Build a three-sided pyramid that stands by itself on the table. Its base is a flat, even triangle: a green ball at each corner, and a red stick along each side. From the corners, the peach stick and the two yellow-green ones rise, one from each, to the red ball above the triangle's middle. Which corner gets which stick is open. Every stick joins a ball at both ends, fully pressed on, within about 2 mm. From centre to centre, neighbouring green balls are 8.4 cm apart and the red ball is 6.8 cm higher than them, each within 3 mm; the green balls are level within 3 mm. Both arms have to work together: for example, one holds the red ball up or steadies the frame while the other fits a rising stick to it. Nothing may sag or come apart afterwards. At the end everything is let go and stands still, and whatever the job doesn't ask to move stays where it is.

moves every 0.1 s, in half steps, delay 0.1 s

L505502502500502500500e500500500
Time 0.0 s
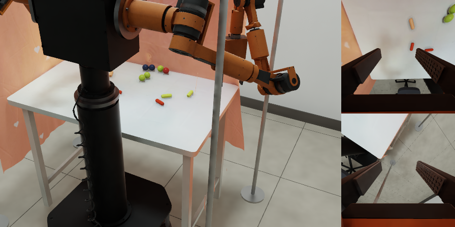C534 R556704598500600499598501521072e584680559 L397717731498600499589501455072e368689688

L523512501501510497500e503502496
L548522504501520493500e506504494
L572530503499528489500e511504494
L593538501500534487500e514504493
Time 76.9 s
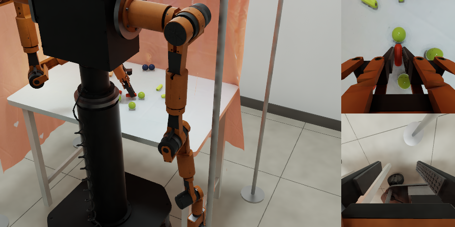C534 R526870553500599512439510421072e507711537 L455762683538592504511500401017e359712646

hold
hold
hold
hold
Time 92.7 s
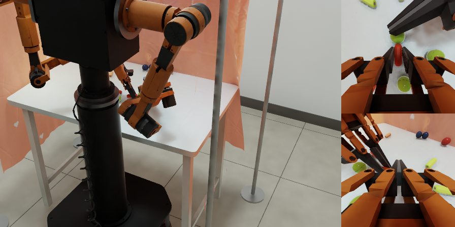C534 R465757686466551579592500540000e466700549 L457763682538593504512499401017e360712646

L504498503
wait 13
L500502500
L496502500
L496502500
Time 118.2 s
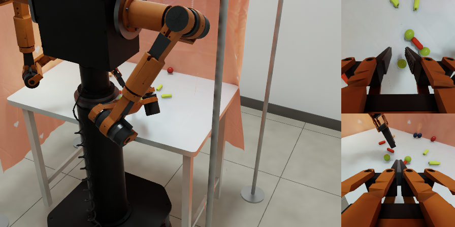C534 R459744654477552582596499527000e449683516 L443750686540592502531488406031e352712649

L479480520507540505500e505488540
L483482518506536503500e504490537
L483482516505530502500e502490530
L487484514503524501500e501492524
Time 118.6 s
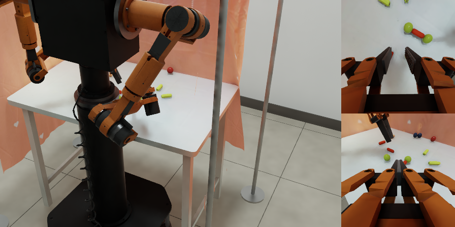C534 R459744654477552582596499527000e449683516 L439747690537593496504494400031e353710656

L491488509503518501500e502494517
L496492505502510499500e500496509
Le499498503
hold
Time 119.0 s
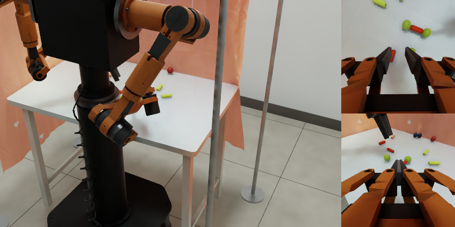C534 R459744654477552582596499527000e449683516 L437745691536593494496495400031e353709659

hold
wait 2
L497506504501506502500e497498504
L493520508503520501500e486496512
L486534516504532500500e473492521
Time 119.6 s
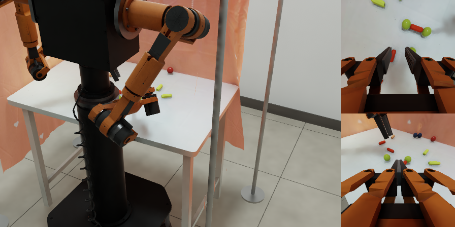C534 R459744654477552582596499527000e449683516 L437747691536593492488496401031e352708661

L481540524505536497500e467490524
L481534524504532495500e469490523
L486522516504520498500e479492516
L495508507502508499500e493496508
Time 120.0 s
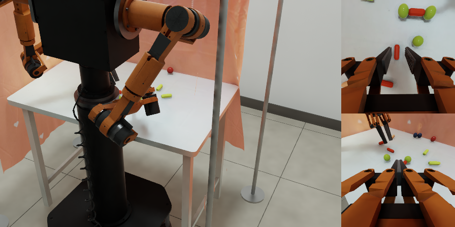C534 R459744654477552582596499527000e449683516 L433754696535593487466500406031e347707664

hold
hold
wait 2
L506524499e503502494
L520570494e505508479
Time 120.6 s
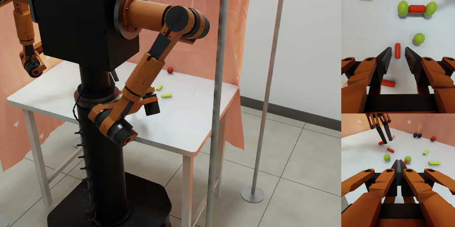C534 R459744654477552582596499527000e449683516 L434755696536593487465501406031e346707664

L520580491e506510477
L510542493e505506488
L503508496
hold
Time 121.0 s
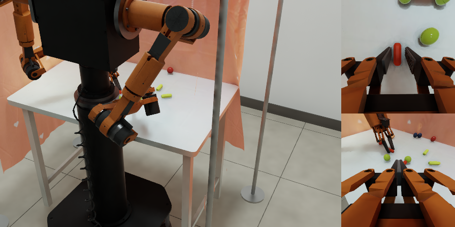C534 R459744654477552582596499527000e449683516 L436766695535593487466500406031e347708661

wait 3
L500500500500500500495
L500500500500500500495
L498500501500500500495
L500500500500500500492
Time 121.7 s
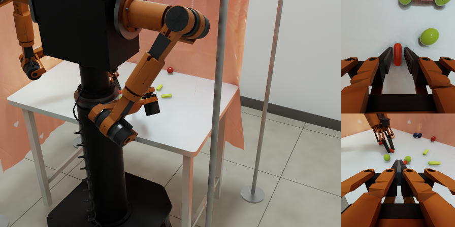C534 R459744654477552582596499527000e449683516 L436766695535593487466500406026e347708661

L500500500500500500492
L500500500500500500492
L500500500500500500492
L500500500500500500495
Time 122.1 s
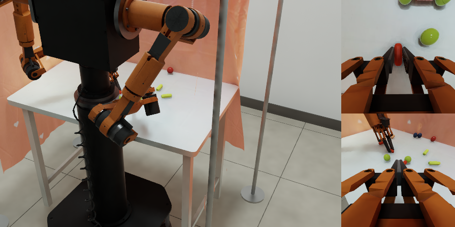C534 R459744654477552582596499527000e449683516 L436766695535593487466500406017e347708661

L500500500500500500495
L496490502500500500506
L493478504
L493472504
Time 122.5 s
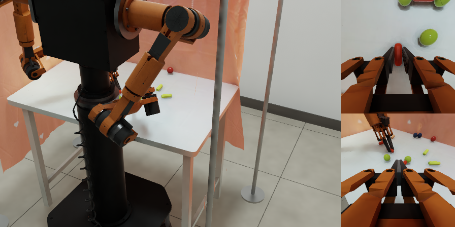C534 R459744654477552582596499527000e449683516 L436764695535593487465500406017e347708662

L495474503
L495474503
L495472503
L495472503
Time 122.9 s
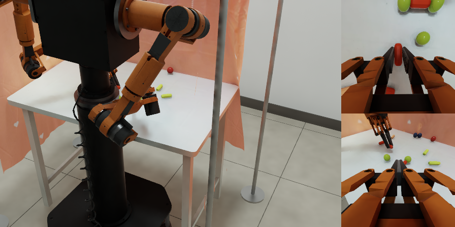C534 R459744654477552582596499527000e449683516 L435758695535593487465500406017e346707663

L495476503
L498488501
L500496500
hold
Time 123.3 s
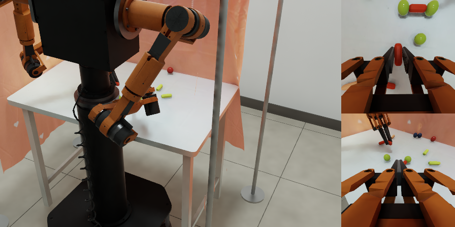C534 R459744654477552582596499527000e449684517 L434755696535593487465500406017e346706665

hold
R490498512501496502500e505510509
R462498538503484501500e520532537
R435498566503470501500e536552567
R428498574500464500500e546558587
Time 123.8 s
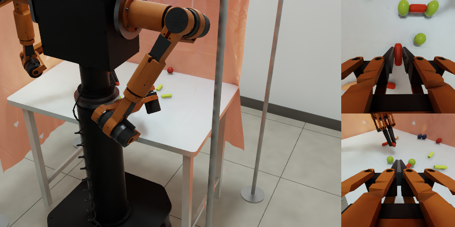C534 R451744660467552579592501538000e452688523 L434755696535593487465500406017e346706665

R442498565501468497500e544550583
R465498541501478497500e530530557
R487498518499492498500e513512525
R498498505
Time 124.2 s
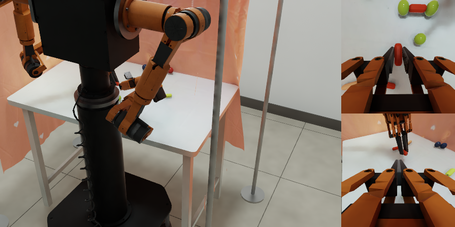C534 R443744670455552573585500553000e459696534 L434755696535593487465500406017e346706665

hold
hold
hold
L502502499498498501500e501500502
L507502496495490498500e501502497
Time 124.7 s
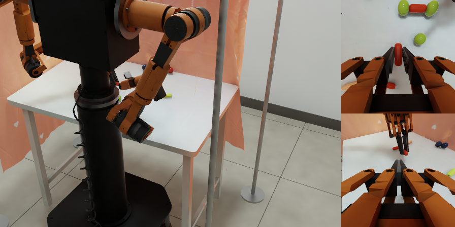C534 R443744670455553572585500553000e459696535 L434755696536593487466500406017e346707664

L512504493491480496500e497504490
L517506489486470496500e494506485
L521506484482462496500e494508480
L525506482478458493500e491508475
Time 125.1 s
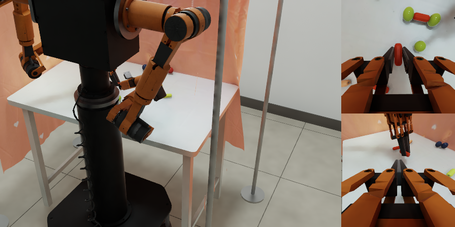C534 R443744670455553572585500553000e459696535 L437756694541590486487491401017e345707662

L526508482476454493500e490510472
L526508482474450493500e489510470
L525506482471450493500e489508470
L523504483469452494500e489508470
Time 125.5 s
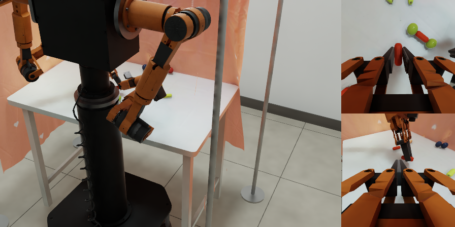C534 R443744670455553572585500553000e459696535 L443757691551585486523471407017e343709656

L521504484469454494500e490508472
L520502487472456494500e488506473
L517502489475462495500e490506476
L513502491479470495500e491504480
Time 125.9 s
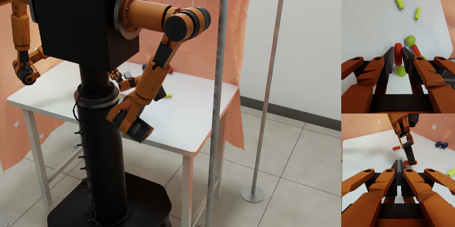C534 R443744670455553572585500553000e459696535 L447757688559580487549452428017e341711651

L510502493485478497500e493504483
L504500495493488499500e497502490
Le498500496
hold
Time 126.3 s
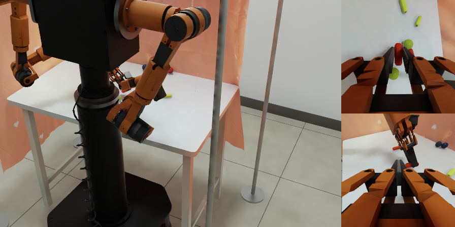C534 R443744670455553572585500553000e459696535 L449757687561578487556446437017e341711649

hold
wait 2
L500506500
L500510500
L500510500
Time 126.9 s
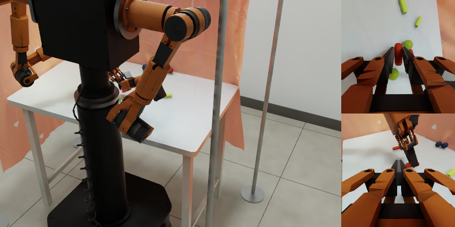C534 R443744670455553572585500553000e459696535 L449758687562578488556446437017e340711649

L499510498
L497510499
L498508501
L500508500
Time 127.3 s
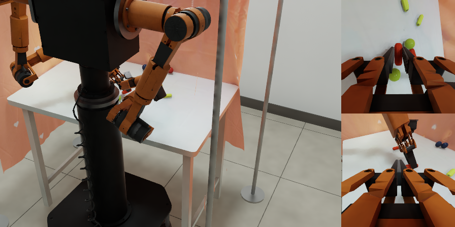C534 R443744670455553572585500553000e459696535 L449760687562578488556446437017e340711648

L499506498
L499504498499500498500
L500504500
L500504500
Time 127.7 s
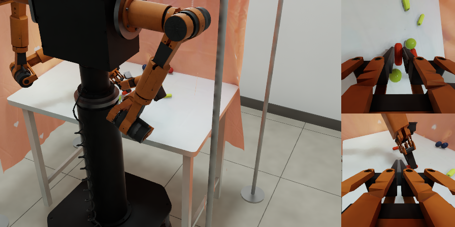C534 R443744670455553572585500553000e459696535 L449761687562577487555445437017e340711648

L500504500
L500506500
L500506500
hold
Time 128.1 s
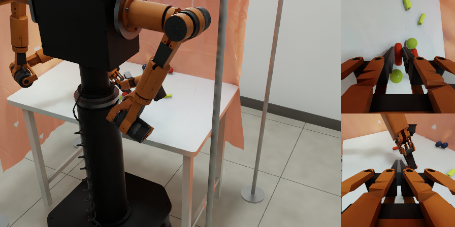C534 R443744670455553572585500553000e459696535 L449762687562577487555445437017e340711647

L500504500
L500504500
L500504500
L500504500
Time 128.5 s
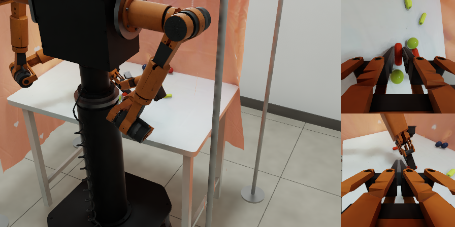C534 R443744670455553572585500553000e459696535 L449762687562577487555445437017e340711647

L500506500
L500504500
hold
hold
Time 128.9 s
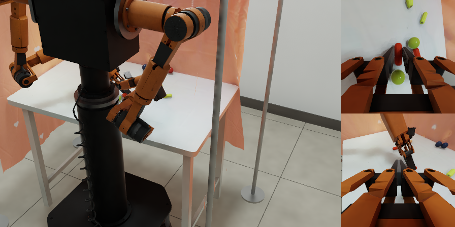C534 R443744670455553572585500553000e460697536 L449763687562577487555445437017e340711647

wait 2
R492512511e507506510
R477538537e516514530
R468558555e523518547
R475546547e520514542
R491518521e510506519
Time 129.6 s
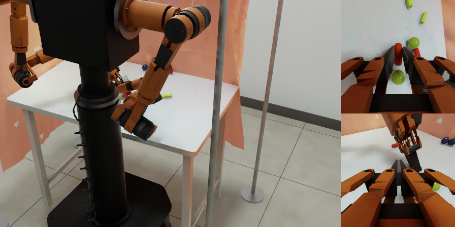C534 R438754677456553572585500553000e462698540 L449763687562577487555445437017e340711647

R500500504
hold
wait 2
R500512500e502502504
R498534501e504502507
